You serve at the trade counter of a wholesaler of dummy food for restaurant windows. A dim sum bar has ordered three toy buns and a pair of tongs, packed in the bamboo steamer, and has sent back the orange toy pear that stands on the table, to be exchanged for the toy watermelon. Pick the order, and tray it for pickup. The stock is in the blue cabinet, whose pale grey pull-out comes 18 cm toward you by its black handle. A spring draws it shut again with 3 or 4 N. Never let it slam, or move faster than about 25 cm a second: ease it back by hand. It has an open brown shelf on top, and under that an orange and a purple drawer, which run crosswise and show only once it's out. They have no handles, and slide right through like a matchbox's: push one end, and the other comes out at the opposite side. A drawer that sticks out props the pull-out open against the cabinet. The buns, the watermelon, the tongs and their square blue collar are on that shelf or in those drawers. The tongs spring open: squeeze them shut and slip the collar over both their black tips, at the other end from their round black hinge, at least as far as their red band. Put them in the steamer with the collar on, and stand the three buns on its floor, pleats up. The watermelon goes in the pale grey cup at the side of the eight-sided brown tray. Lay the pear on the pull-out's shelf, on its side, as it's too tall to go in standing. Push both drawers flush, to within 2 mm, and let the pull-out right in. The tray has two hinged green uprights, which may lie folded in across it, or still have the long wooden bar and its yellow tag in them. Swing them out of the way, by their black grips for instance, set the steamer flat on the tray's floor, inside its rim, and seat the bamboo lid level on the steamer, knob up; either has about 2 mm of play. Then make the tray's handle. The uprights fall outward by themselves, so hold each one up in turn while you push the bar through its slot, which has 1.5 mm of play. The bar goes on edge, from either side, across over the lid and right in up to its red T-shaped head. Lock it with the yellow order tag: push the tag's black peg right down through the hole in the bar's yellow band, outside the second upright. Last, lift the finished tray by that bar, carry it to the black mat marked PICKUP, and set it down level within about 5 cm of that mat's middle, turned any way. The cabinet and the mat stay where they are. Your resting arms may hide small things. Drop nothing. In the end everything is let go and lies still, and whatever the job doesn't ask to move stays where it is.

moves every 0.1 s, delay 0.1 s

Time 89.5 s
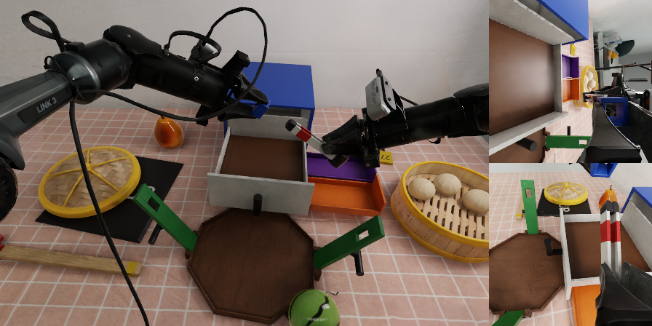C542 R540584358416549525525494597016 L510568365583549525553416490028

R494498498 L507503499
R495499499 L506503500
R496500499 L504503501
R496500499 L504503500
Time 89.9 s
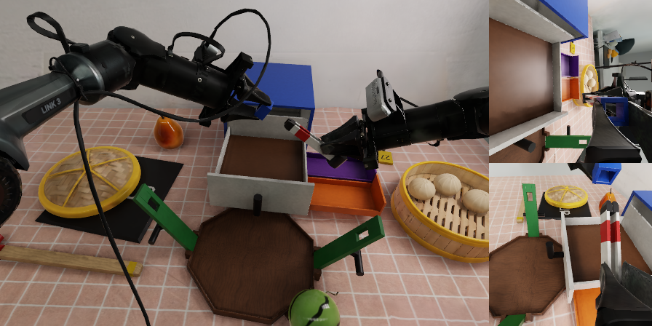C542 R539583357416547526526493596016 L511568364583549525553416490028

R496500499 L504503500
R496500499 L503502500
R498500500 L502501501
hold
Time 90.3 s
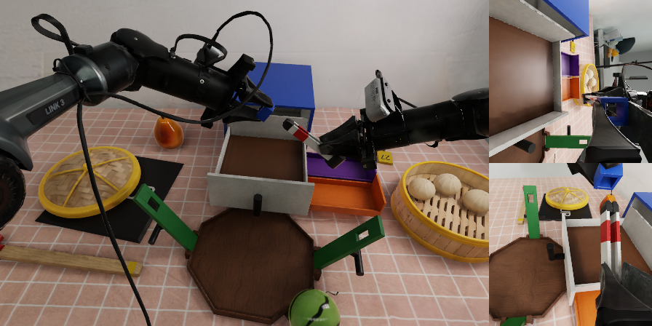C542 R538583357415546525525493597016 L512569364584549524553416490028

hold
hold
hold
L505502498
L510504497499499500500
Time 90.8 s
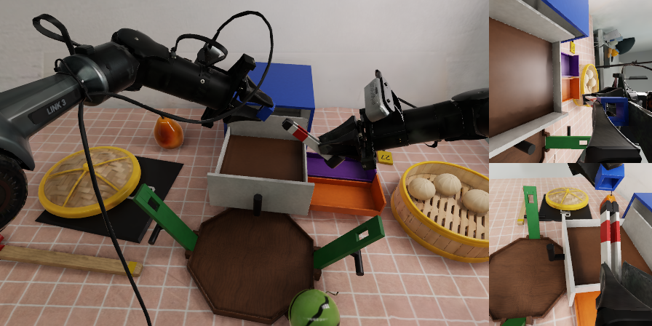C542 R538583357415546526525493596016 L512569364584549524553416490028

L513506496498498500500
L514508496497497499500
L508506497497497500500
L503503499498498500500
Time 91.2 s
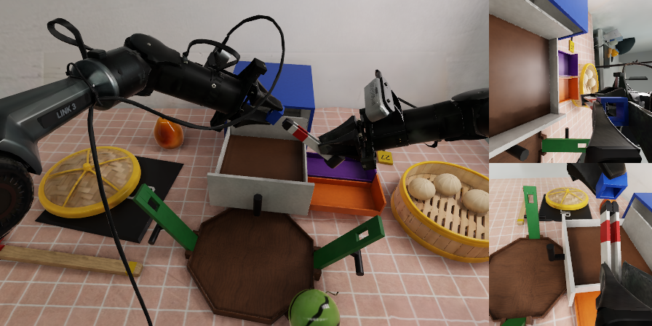C542 R538583357415546526525493596016 L516570363584549524553415491028

L504504498
L507507498
L511510497
L513511496
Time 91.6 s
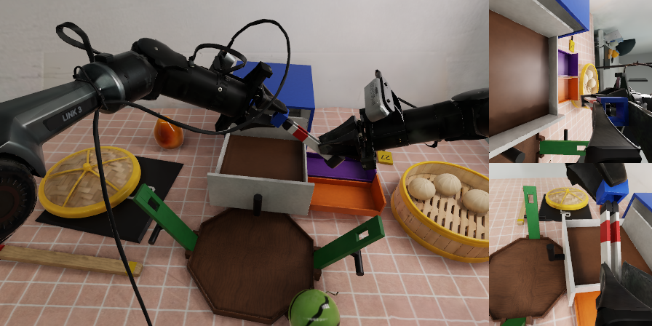C542 R538583357415546526525493596016 L518571363583549525553415492028

L515513496
R498500498 L517515493
R497500497 L518516491497502500500
R495499496 L519516489497502500500
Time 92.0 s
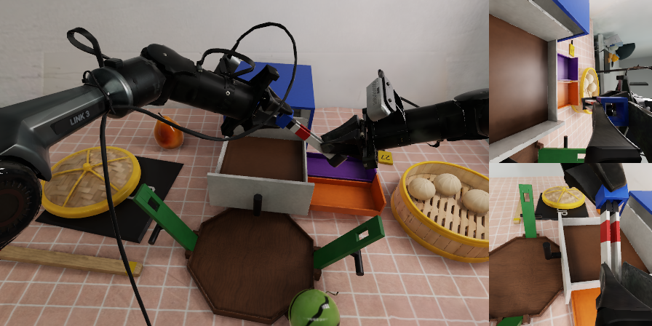C542 R539583358416546528527493596016 L521573363583549528553415492028

R496499496 L515511492
L510507496
L508505498
L508505498
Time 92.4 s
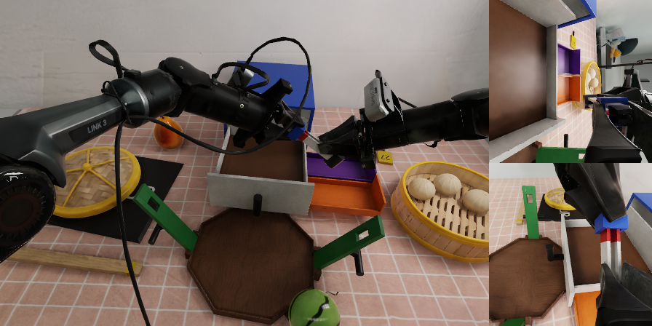C542 R538583357415546526526493596016 L526577361583550525553415492028

L508505498
L505504498
L503502499
hold
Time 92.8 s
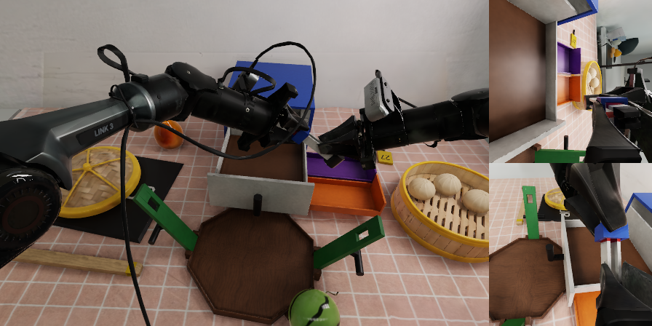C542 R538583357415546526526493596016 L528578360583550525553415492028

hold
hold
L501501499499500500515
L501500500500500500515
L500500500499500500509
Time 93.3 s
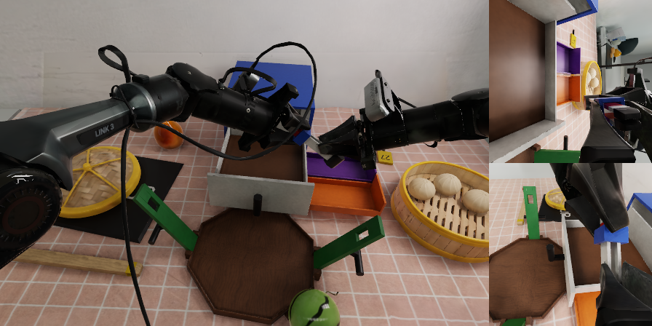C542 R538583357415546525525494597016 L528578360583549525553415492037

R501501502
R501501502
R501501502
R501501502
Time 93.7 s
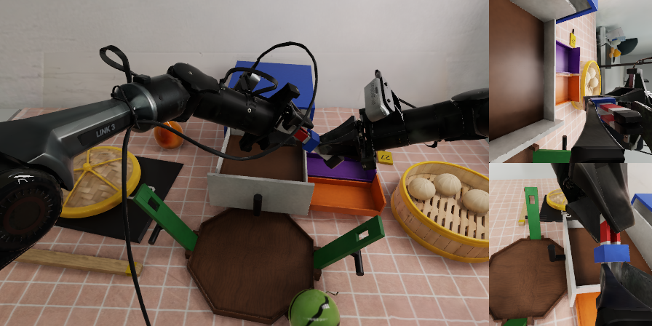C542 R538583357415546525525494597016 L529578360583549525552415493041

R501501502
R501501502 L489496497
R501501502 L480491494
R515505498499504496500 L476488491
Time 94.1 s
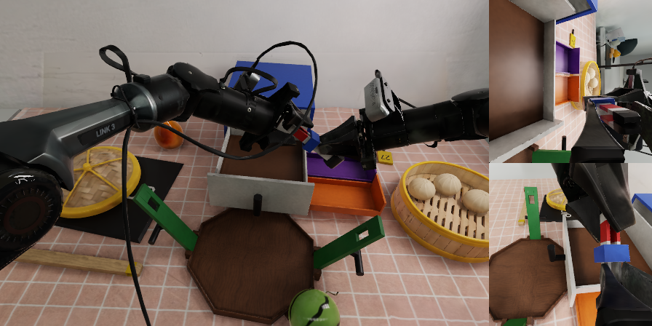C542 R538583357415546525525494597016 L528578360583549525552415494041

R528510494498507493500 L476485491
R539513491497508490500 L479485490
R544513491497509489500 L478494498503499504510
R545513490497509489500 L477503506505497509510
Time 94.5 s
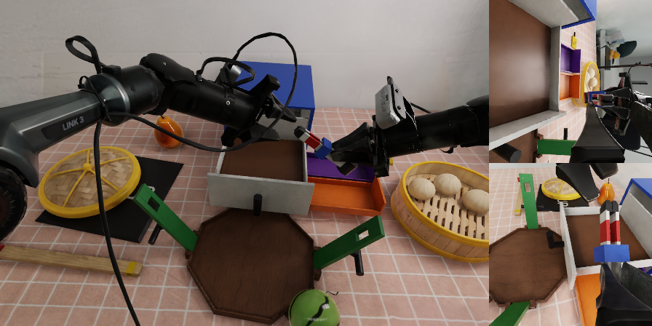C542 R546586354420552529530493595016 L520574359583550526553415495044

R545513490497510490500 L474509512506494512505
R545513489496510490500 L472512515505493514510
R545513490496510490500 L471511519506492513510
R545512489496510489500 L469510521507491513505
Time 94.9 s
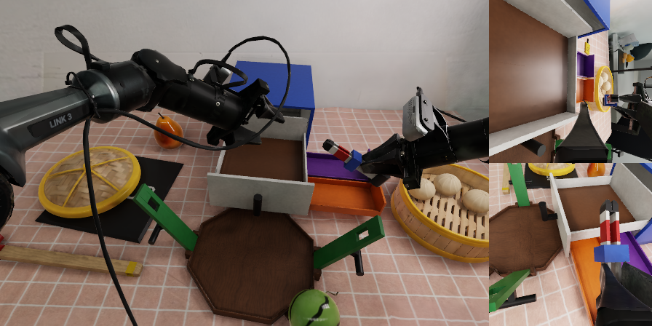C542 R560590351429562535538493592016 L513578362575558531563422494058

R545513489497510489500 L469508522508491513510
R545513489497510489500 L470508522507491513509
R546513489496509490500 L470508522507492513505
R546513489496509490500 L469508523508492513511
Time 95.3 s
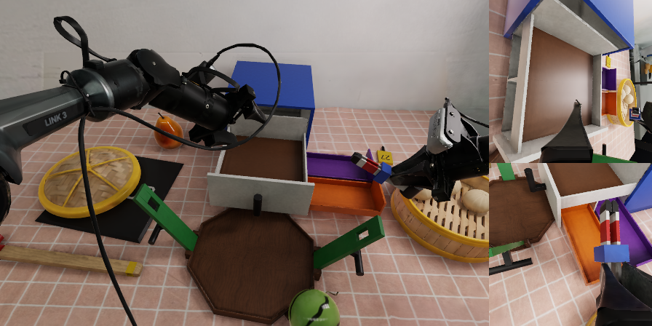C542 R574594347440570539546491588016 L504582368563566540574433495069

R546513489496510490500 L468509524508492514511
R545513488496510490500 L468511524507492514505
R532508492497507493500 L478508518505494510500
R532508492497507493500 L478509518505494509511
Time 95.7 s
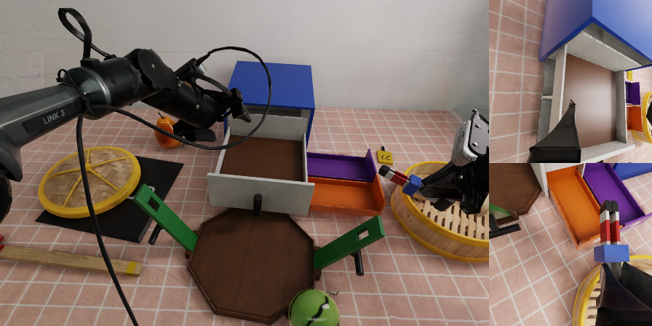C542 R588598344452578541553489584016 L495585374550571549583445496079

R536509491496507492500 L475510520506494510511
R543511489496509491500 L470511524508493512505
R541516489496508491500 L466513526508493514510
R537519491496507492500 L463513528509493515510
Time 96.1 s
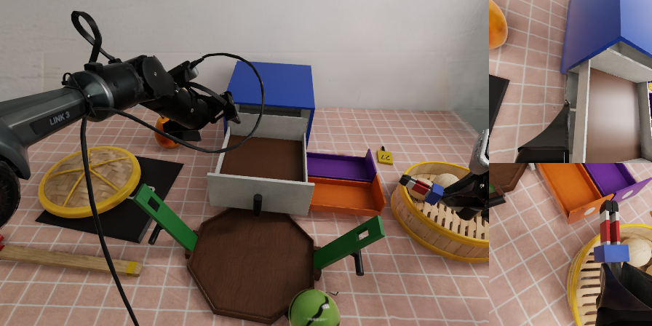C542 R598601341461583541558488580016 L488589379539574555589455498092

R529519492497506494500 L466512526508494514505
R519525495497504496500 L467512526508495514500
R511531497498502498500 L466511527509495514500
R506533499 L467511526509496514500
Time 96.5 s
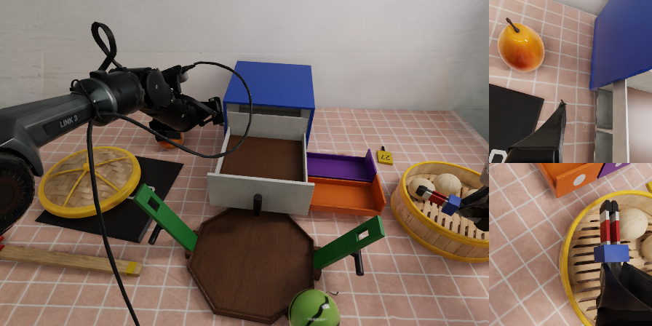C542 R606607338468586541562486577016 L477594387524575562595469501099

R504525500 L465511527509496514500
R503516501 L465511528509497514500
R503510501 L465511528509497514500
R503507501 L465511528509498514500
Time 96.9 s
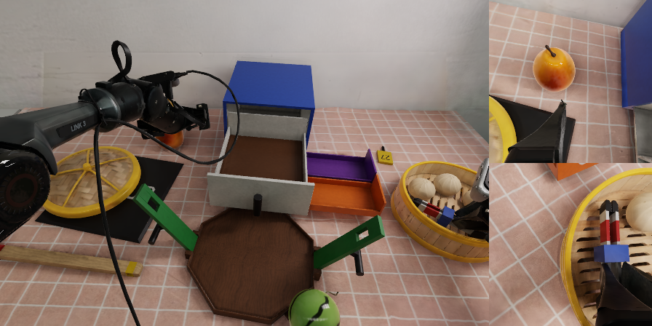C542 R607614338469586540561486578016 L466600395510573568599484503099

R502507500 L465511528509499514500
R502506500 L465510528509499513500
R502505500 L476505520507500509500
R502504500499501501514 L488500511505500505500
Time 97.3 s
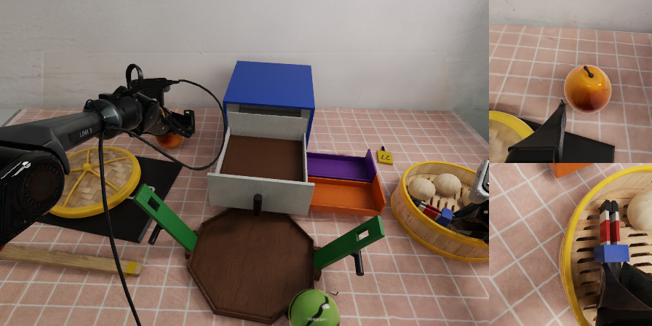C542 R607615338469586540561485578016 L455605403498568573600499504099

R502504500499501501512 L497495505503501502500
R502504500499501501507 L502494503503501500500
R502503500 L503494503503501500500
L502495502
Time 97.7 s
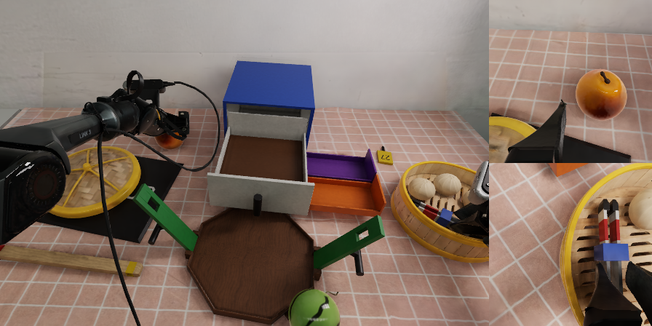C542 R607616338469586540561486578027 L452606404496567574600501505099

L502496501
R501488499 L502498500
R502479499
R501474498
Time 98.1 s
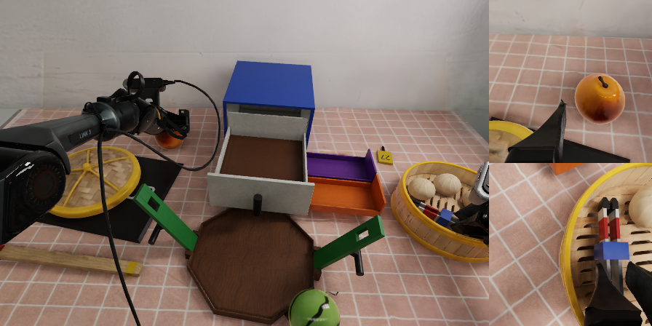C542 R607615338469586540562487577027 L452605405496565576600501504099

R501479497
R500482497
R500483497
R500482497 L500498500
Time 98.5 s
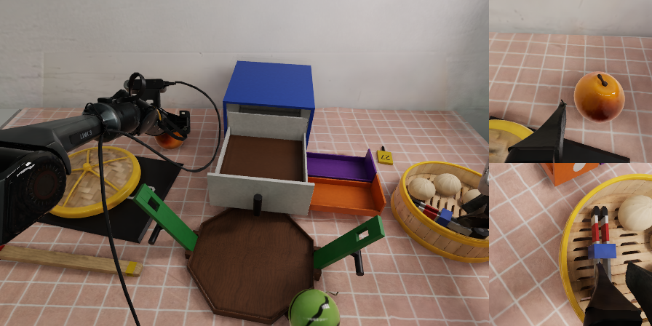C542 R608610338468586540562487577027 L452606405496565575600501504099

R501483497 L500498500
R501485497 L500498500
R501486497
R500486497
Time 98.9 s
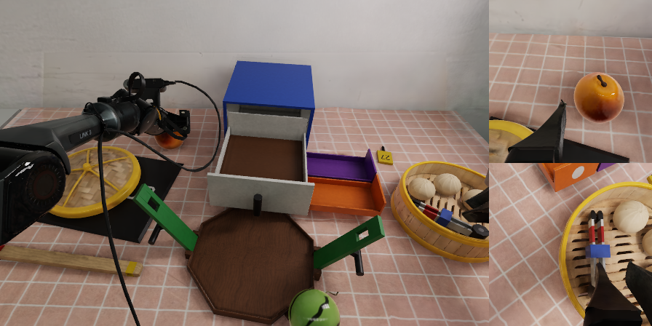C542 R608606338468586540562487577027 L452605405496565576600501504099

R500487497
R500490497
R500492498
R501494498
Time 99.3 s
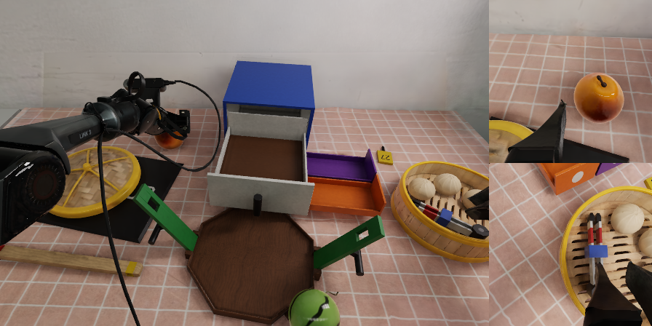C542 R608604337468586540562487577027 L452605405496565576600501504099

R501494498
R501494498
R500494499
R500496499
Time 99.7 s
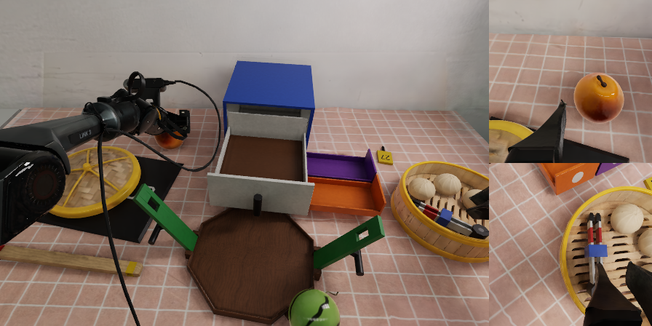C542 R608603337468586540562487577027 L452605405496565576600501504099

R500498499
hold
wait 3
L499512509
L499524517
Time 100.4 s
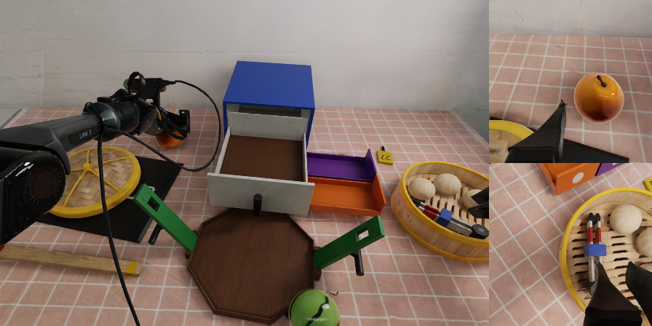C542 R608603337469586540562487578027 L452605405496565576600501504099

L499534524
L497540525
L496530517
L496520512
